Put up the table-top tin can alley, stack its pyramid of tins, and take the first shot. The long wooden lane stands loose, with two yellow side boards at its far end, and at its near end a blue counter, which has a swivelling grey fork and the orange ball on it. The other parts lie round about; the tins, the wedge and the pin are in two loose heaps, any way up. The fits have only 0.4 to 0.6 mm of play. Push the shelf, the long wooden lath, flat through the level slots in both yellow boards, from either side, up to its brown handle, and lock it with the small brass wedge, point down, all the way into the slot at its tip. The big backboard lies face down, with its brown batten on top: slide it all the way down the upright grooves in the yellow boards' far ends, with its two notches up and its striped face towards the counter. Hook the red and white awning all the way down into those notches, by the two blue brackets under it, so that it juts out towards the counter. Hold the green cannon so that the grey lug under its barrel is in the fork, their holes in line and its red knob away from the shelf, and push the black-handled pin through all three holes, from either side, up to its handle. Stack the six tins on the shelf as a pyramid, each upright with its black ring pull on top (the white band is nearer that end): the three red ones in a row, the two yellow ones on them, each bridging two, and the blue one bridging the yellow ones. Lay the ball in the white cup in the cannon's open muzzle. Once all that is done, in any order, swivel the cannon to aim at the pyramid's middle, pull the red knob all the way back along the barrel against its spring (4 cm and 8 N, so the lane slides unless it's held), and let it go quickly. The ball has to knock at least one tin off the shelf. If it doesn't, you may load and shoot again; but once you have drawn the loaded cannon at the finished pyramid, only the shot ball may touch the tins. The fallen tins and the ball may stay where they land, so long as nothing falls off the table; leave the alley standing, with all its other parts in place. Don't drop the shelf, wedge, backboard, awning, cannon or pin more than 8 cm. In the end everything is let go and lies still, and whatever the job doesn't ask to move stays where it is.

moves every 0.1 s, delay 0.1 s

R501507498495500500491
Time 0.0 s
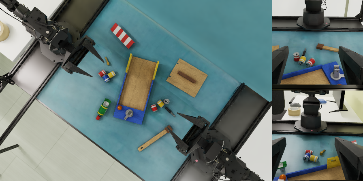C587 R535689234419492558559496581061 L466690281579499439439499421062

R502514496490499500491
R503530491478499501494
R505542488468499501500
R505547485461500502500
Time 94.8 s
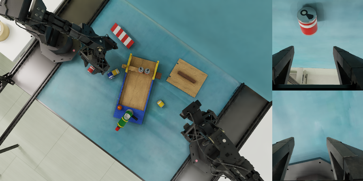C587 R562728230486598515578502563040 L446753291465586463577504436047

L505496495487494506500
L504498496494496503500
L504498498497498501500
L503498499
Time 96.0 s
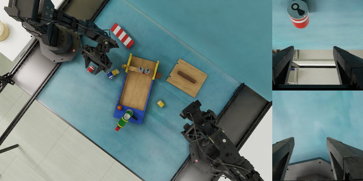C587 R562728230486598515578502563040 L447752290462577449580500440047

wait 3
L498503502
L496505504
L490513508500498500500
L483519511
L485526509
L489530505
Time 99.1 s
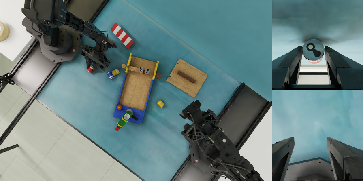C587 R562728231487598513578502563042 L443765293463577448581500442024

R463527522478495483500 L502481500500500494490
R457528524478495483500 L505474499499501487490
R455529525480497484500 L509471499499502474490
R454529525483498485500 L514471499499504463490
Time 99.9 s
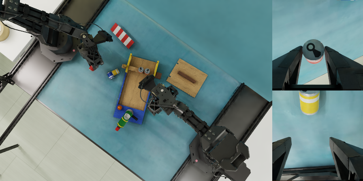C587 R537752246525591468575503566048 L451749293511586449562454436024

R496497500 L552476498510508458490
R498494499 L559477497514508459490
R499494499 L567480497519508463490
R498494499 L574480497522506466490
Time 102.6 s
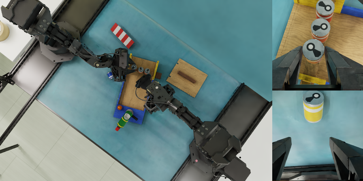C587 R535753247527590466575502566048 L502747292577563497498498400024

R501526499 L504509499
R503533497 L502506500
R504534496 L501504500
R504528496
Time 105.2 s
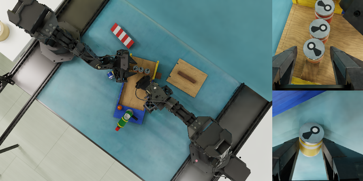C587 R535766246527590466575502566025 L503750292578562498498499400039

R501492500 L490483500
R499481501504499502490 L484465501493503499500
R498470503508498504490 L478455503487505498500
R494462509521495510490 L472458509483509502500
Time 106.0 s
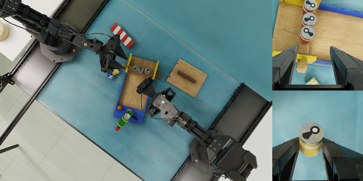C587 R533751251513599501571490570025 L490730294573561470482475405039

R485474528529494518490 L453501520506512521500
R479469536534492523490 L447503528512512526500
R473468541534490527490 L447502528519512527500
R472469545532490528490 L450498527523511527500
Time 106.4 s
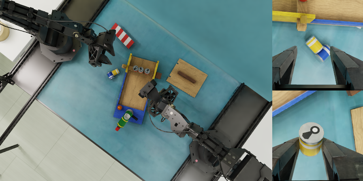C587 R528744260490594534568482571025 L474730299550579465475475407039

R471471549529489529490 L456495524524510522500
R472473552525487530490 L462493520523509517500
R472481550519485530490 L473494514518507511500
R474491547513483529490 L483495510513505507500
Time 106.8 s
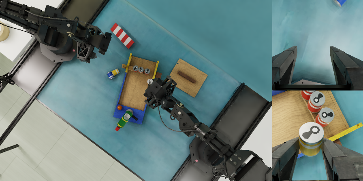C587 R518735276454568557565483574025 L458729307524596485469493405039

R479504536506482524490 L493496505506502503500
R482511529501482520490 L499497503
R487511519499486514490 L501498501
R491510512498490510490 L502499501
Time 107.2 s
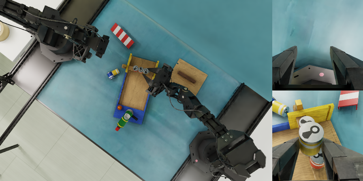C587 R511738287427549548553495585025 L454729309519598492465499406039

R494503508499495506490 L502499501
R496497507501498504490 L502499500
R497494506502499503490
R498493507
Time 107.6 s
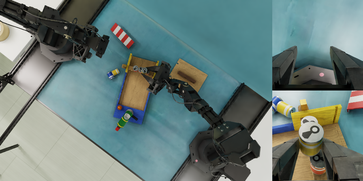C587 R510741288422546542547500588025 L454728309520598492465499406039

R498494506
R499493507
R499495505
R500497504
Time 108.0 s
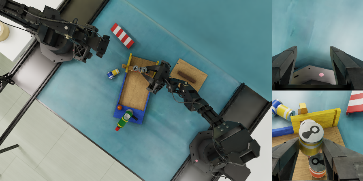C587 R509740289421544542547500588025 L455728309519598492466499406039

R500499502
hold
hold
hold
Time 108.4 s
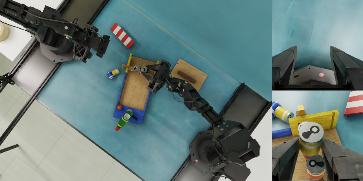C587 R509740290421544543547500588025 L455728309519598492466499406039

R501504500502500499490
R502508502504500497490
R502511500503500498490
R501513498
R501510497
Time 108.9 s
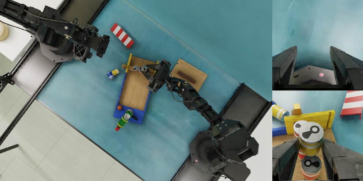C587 R510741291421543545547495588025 L455728309519598492466499406039

R501509496
R501506495
R501505495
R501506495
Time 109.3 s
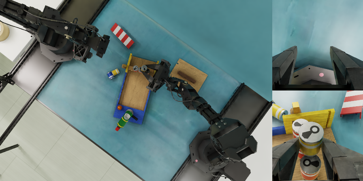C587 R510742291421542545547495588025 L455728309519598492466499406039

R501504496
R500503496
R500503497
R500501498500500499516
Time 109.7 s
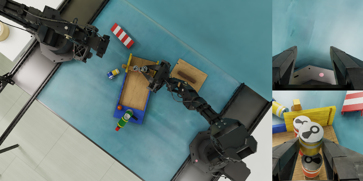C587 R510743291422543545547495588025 L455728309519598492466499406039

R500501499500500500516
R500501500500500500514
hold
hold
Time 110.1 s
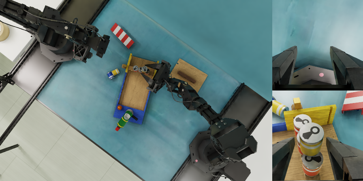C587 R510744290422543545547495588040 L455728309519598492466499406039

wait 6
R506491496 L501496500499498496509
R512483493 L503491499498495492509
R519465488502501502500 L508491494498489490505
R525450486505502503500 L513494488498484490500
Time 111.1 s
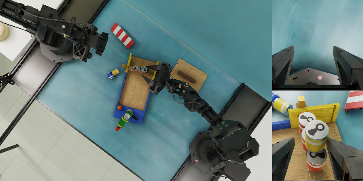C587 R512742288421544543546495589040 L456726309526596491472499404047

R533454472506507498500 L520508482500480494500
R539466459505511493500 L525518478502478497500
R542482450501516486500 L529528475503477499500
R541493446499519480500 L530533474504477499500
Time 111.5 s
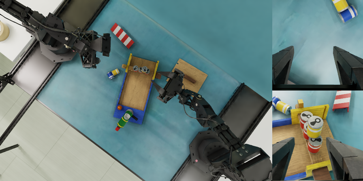C587 R524728278428544553554488583040 L463730303532595499502499400047

R541501446493518478500 L531538475503477498500
R540506446488516479500 L530541476502477496500
R541508448480514481500 L523538481502479496500
R541509447475513482500 L518533484501483495500
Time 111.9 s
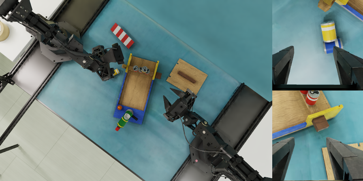C587 R538726260454563562565476572040 L473744294531594512535500406047

R541509445468513483500 L511523490501489496500
R539506445465512484500 L506515494501494497500
R534500452467510489500 L503506497501498498500
R530497457470509492500
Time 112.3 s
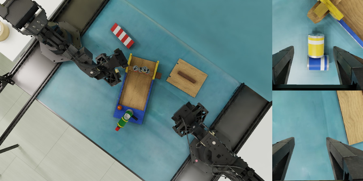C587 R553729240477590538571488569040 L477753291532593518550499413047

R523496471478507495500 L501497499
R515496481484506497500 L500496499
R507497492492503499500 L500497500
R503498499497502499500 L500497500
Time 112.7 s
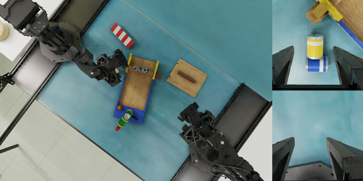C587 R561729229485598516576501565040 L477753291533593518550500413047

R500498502 L500498500
R500498503 L500497500
R500498503
R500499503
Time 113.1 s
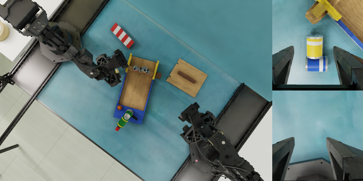C587 R561728229485598515576502565040 L478753291533593518549499413047

R500500503
hold
hold
hold
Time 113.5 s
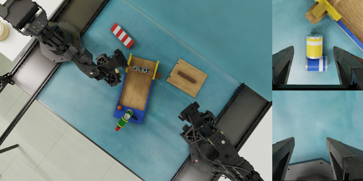C587 R561728229485598515576502565040 L478753291533592518549499413047

L499504501
L499508500
L499517500
L498527501
L497531502
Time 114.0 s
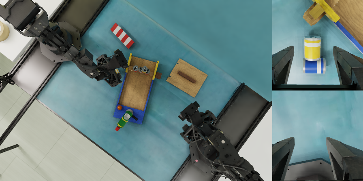C587 R561728230485598515576501565040 L478755290534592518550498413047

L496532502
L496525502
L496519502
L496512503
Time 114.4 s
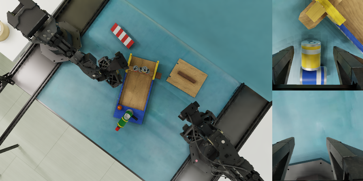C587 R561728230486598515576501565040 L479763290535592517550498413047

L496508503
L496506503
L496505503
L495505503
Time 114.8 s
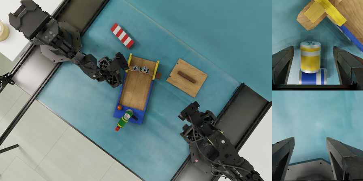C587 R561728230486598515576501565040 L479765290535592517549498413047

L496505503
L497504503
L498502501
L499501501500501500460
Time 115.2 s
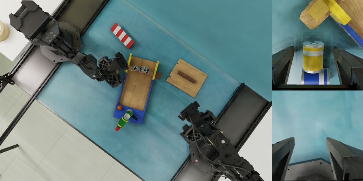C587 R561728230486598515576501565040 L478766291534592518549499413047

L499501500500501500460
L500500500500500500466
L500500500500500500477
L500500500500500500477
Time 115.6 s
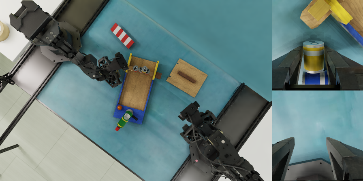C587 R561728230486598515576501565040 L477766291534592518549499413023

L500500500500500500477
hold
hold
hold
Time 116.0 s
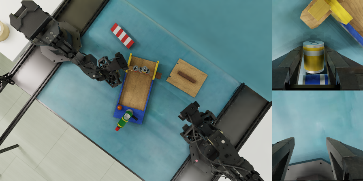C587 R561728230486598515576501565040 L477766291534592518549499413023

hold
hold
L500488500
L500478500
L499469487497511497490
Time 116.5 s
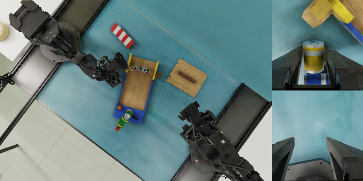C587 R561728230486598515576501565040 L477765291533593519549500413023

L499467473494521494490
L496478457495530495490
L492492450497535497490
L492510449501536500490
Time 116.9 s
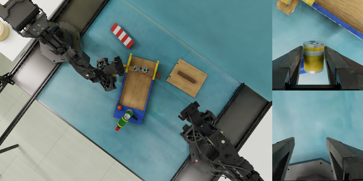C587 R561728230486598515576501565040 L475756282540592506524496403023

L494523450503535502490
L498517468503521502490
L501506483500509501490
L504499493
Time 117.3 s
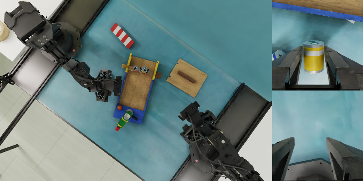C587 R561728230486598515576501565040 L472763269537593496488500401023

L504498495
L505497496
L505497496
L504498497
